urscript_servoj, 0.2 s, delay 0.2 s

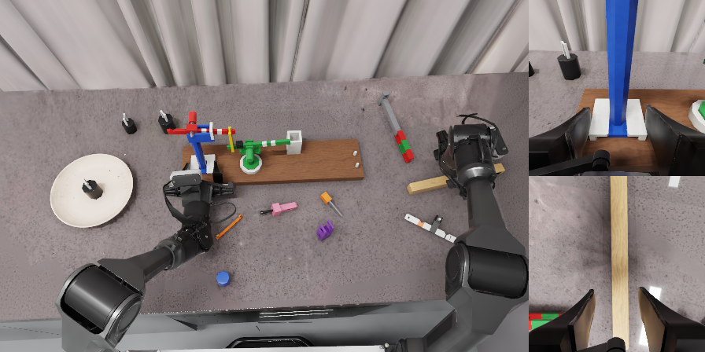R joints -11 105 -88 -15 64 72, 394 -440 64, 17 -30 -94, -97 -20 -11, 46. L joints -31 103 -45 -49 -43 27, 438 151 38, 94 2 -34, 2 -100 0, 60. Camera 2 9 852, 45 -1 -89, -3 -100 0
servoj([-0.1945, 1.8341, -1.5425, -0.2616, 1.1176, 1.2481]) # right
rq_move(138) # right
servoj([-0.5349, 1.7984, -0.7854, -0.8568, -0.7473, 0.4712]) # left
rq_move(102) # left

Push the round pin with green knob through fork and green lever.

servoj([-0.5327, 1.7976, -0.7896, -0.8579, -0.7413, 0.4753]) # left
rq_move(55) # left
